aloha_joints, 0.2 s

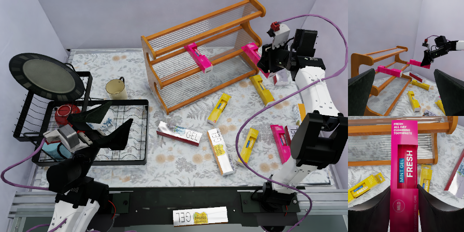R joints -9 97 86 -27 -30 -19, 471 -306 219, 76 37 -53, 43 -90 -1, 36. L joints -17 9 18 28 18 -23, 168 187 362, 64 -51 58, -69 -71 13, 91. Camera -183 23 941, 50 1 -86, -1 -100 -2
[-0.303, 0.149, 0.315, 0.485, 0.318, -0.394, 1.00, -0.161, 1.692, 1.505, -0.465, -0.515, -0.340, 0.40]

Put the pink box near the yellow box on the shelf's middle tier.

[-0.303, 0.149, 0.315, 0.485, 0.318, -0.394, 1.00, -0.160, 1.684, 1.511, -0.469, -0.541, -0.347, 0.33]
